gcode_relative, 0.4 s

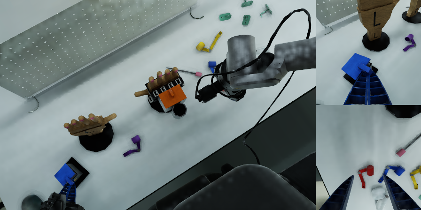R 289 -316 84, 1 -6 -100, 100 -2 2, 64. L 280 267 91, 64 -51 -58, -62 -78 0, 0. Camera 189 9 1055, 17 -10 -98, -53 -85 0

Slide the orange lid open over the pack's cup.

T1 G91 G1 X24.4 Y65.6 Z67.9 A24.6 B-3.2 C-4.8 S64.0
T2 G91 G1 X24.6 Y7.6 Z30.9
